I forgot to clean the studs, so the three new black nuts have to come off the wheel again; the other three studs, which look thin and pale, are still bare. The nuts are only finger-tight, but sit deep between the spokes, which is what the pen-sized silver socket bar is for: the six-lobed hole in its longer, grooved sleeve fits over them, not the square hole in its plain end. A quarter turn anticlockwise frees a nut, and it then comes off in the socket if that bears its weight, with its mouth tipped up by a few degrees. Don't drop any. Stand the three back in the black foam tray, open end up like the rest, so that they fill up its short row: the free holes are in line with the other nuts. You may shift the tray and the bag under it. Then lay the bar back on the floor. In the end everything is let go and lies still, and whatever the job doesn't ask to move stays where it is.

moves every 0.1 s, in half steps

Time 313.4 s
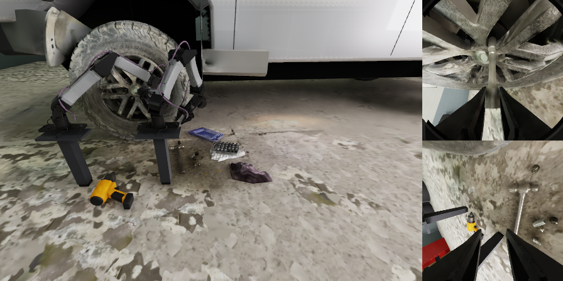C531 R449636532436576489572564526039 L388599556442528577547588502022

L500516500502496492490
L500500500500500500490
hold
hold
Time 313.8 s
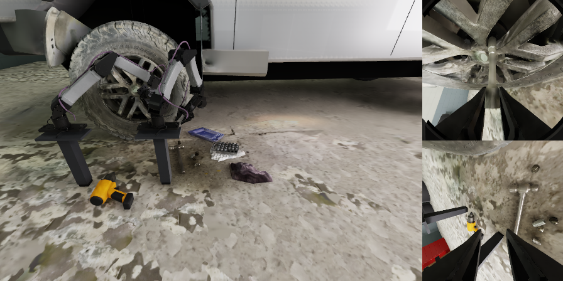C531 R449636532436576489572564526039 L388599556442528577547588503022

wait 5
L500502500500498508490
L500502500499496516490
L496502500499496522490
L490502497499498526490
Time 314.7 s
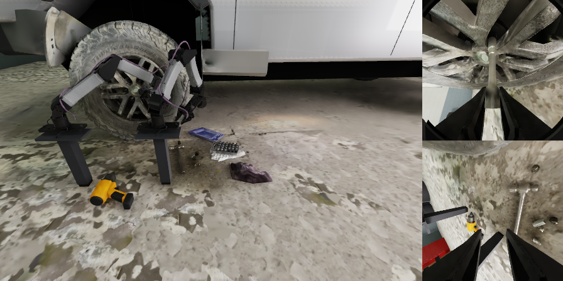C531 R449636532436576489572564526039 L389599556439525575541591502022

L486502495501500512490
L484502495502500498490
L486500495503498482490
L490496497502496466490
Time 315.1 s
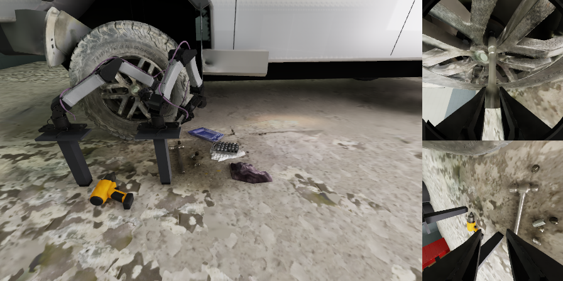C531 R449636532436576489572564526039 L387601556440521577538593503022

L494484502502496460490
L496476504502496456490
L498480508502496458490
L499486510502496460490
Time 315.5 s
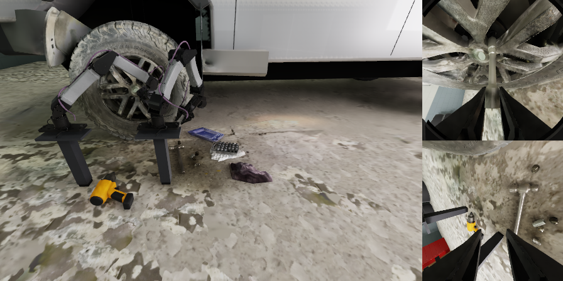C531 R449636532436576489572564526039 L387601556444529577552585505022

L497488510502496460490
L495486510502496458490
L495486510502496456490
L495486512502496456490
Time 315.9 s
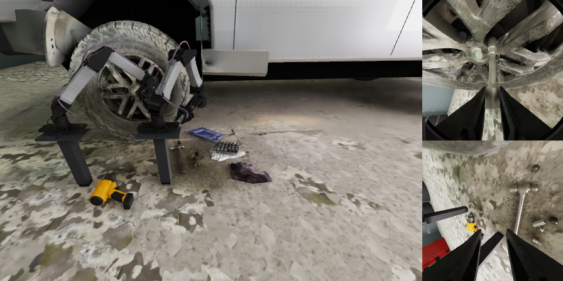C531 R449636532436576489572564526039 L388601556449537578565576506022

L495486512504496456490
L495486512504494456490
L495486512504494456490
L495486512504494456490
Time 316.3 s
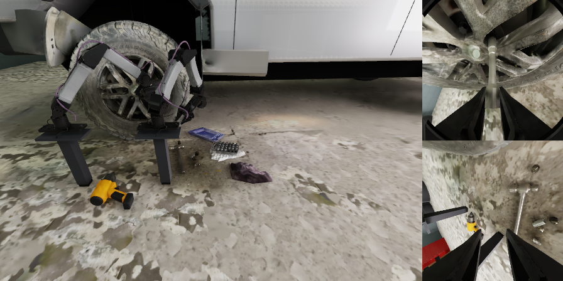C531 R449636532436576489572564526039 L388602556454542578573568507022

L495486512505494454490
L493486512505494452490
L495486512505494452490
L495486514505494452490
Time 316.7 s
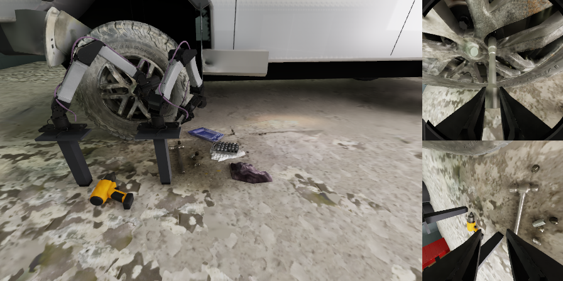C531 R449636532436576489572564526039 L388602556461548579583555508022

L495486514505494452490
L497486514505494450490
L497486514505494450490
L497486514505494450490
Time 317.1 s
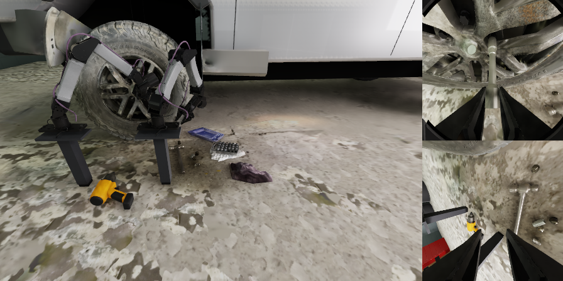C531 R449636532436576489572564526039 L388602556469552579591541508022

L495486514506494460490
L495486514504494468490
L493486514503494476490
L493486514503494478490
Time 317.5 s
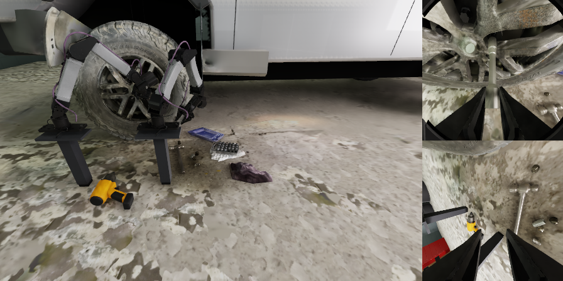C531 R449636532436576489572564526039 L388602556472553580593535509022

L500500500500500500490
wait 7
R502498500492508500500 L502502472500504498490
R502496500486516499500 L505506442502508496490
R504494500480522497500 L506508420502510496490
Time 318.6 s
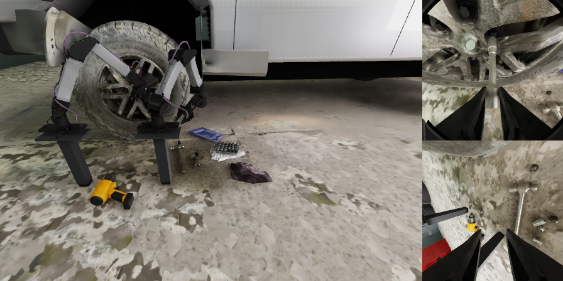C531 R449636533436576490573565523039 L387604553472553580592537508022

R504492496472530496500 L504510424505524488490
R506490498466538494500 L503518442505536478490
R508488498462542494500 L500518462506546472490
R510486499462544494500 L515514479506552464490
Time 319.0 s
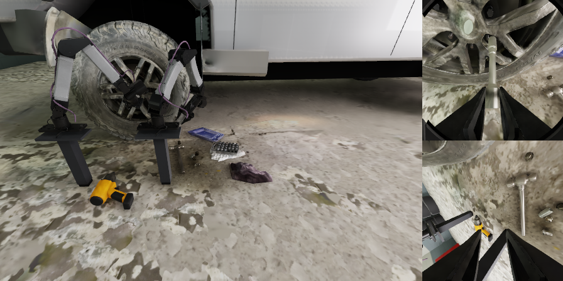C531 R449636532436576489576565504039 L381610542481553583592538497022

R510484499462546492500 L533508486506558458490
R508484498460546492500 L543504488506562456490
R508482498460546492500 L549500487505566454490
R510480501460546492500 L551496483503570454490
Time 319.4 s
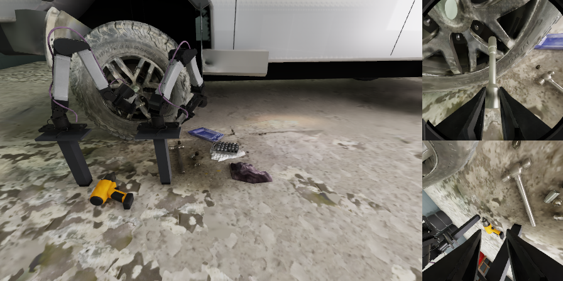C531 R450635532436575488575560473039 L376619538506557582592528473022

R510478503462546492500 L553492481503572452490
R512478503461546490500 L555492477503574454490
R510478499461546490500 L557496471502576456490
R510478501461546490500 L556498463502578458490
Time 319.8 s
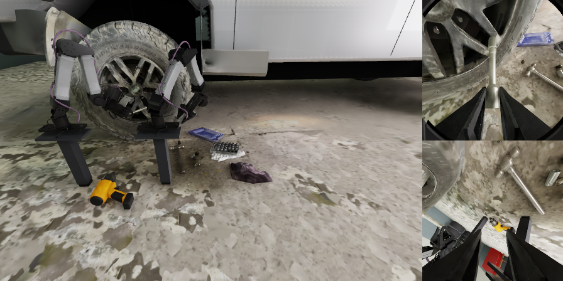C531 R450633532435575487569550448039 L373625536531560574586515451022

R512476503461546490500 L554496459502580456490
R512474505461546490500 L554490455503580454490
R512474503461546490500 L553486451505582454490
R510474501462546492500 L553480447507584454490
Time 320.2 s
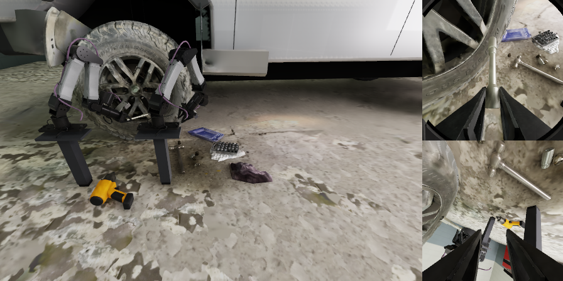C531 R451632532435575487557537427039 L371634533553560559574501433022

R508474500460544492500 L551478443507586452490
R508474502460544492500 L547480437509586451490
R504474500460544494500 L545482435509586449490
R502476498458544494500 L542484428509586449490
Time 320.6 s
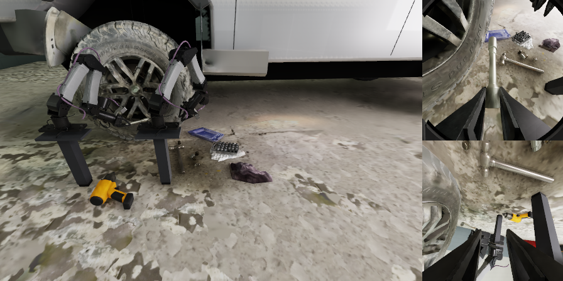C531 R451629533434574486542521411039 L370640530573554542555490417022

R498474494456544496500 L536486418507586448490
R496474496456544498500 L529490410503586448490
R488474495456544502500 L527484412500572456490
R482474495454544506500 L528472416498556464490
